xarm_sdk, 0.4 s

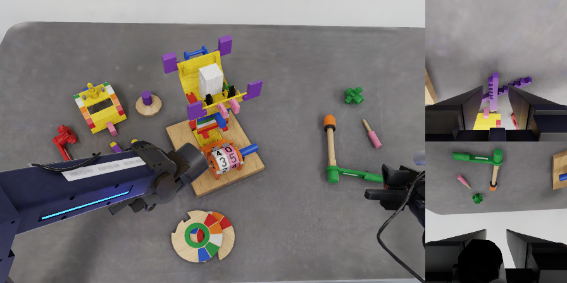R 235 -312 232, 82 0 -57, 3 100 4, 28. L 283 136 38, 37 34 -86, -66 76 1, 33. Camera 8 -2 700, 51 -2 -86, 0 -100 2
right.set_servo_cartesian([234.6, -311.6, 231.6, 175.8, 55.2, 175.1])
right.set_gripper_position(271)
left.set_servo_cartesian([282.7, 135.6, 38.2, 179.0, 30.5, -139.5])
left.set_gripper_position(318)

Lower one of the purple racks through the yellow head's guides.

right.set_servo_cartesian([234.8, -311.8, 231.9, 175.8, 55.2, 175.1])
right.set_gripper_position(285)
left.set_servo_cartesian([293.9, 140.7, 18.4, 179.8, 30.5, -139.7])
left.set_gripper_position(303)
